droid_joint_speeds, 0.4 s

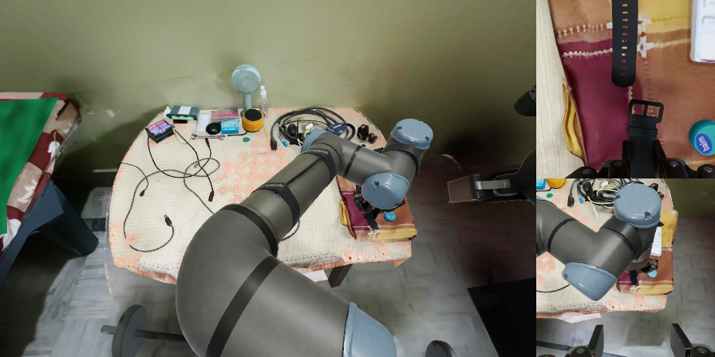R joints -73 -53 -112 -77 82 15, 374 -310 423, 48 1 -88, 1 -100 -1, 60. L joints -126 -139 -61 -70 90 -30, 564 -318 50, -1 -1 -100, -10 -99 1, 22. Camera 146 -4 762, 62 -3 -79, -4 -100 0

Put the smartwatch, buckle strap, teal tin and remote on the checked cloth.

[0.00, 0.00, 0.00, 0.00, 0.00, 0.00, 0.32, 0.00, 0.01, -0.01, 0.01, 0.01, -0.01, 0.56]
